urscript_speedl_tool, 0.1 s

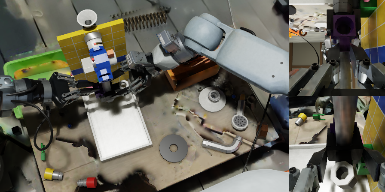R -93 870 383, -82 50 -28, -32 1 95, 50. L -133 832 369, 83 48 29, -33 0 94, 14. Camera 984, 0 92 38, 100 0 0

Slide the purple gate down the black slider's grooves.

speedl(in_tool([0.000, 0.000, 0.000, 0.00, 0.00, 0.00]), a=5) # right
rq_move(235) # right
speedl(in_tool([0.014, 0.001, 0.007, -0.01, -0.02, -0.02]), a=5) # left
rq_move(255) # left
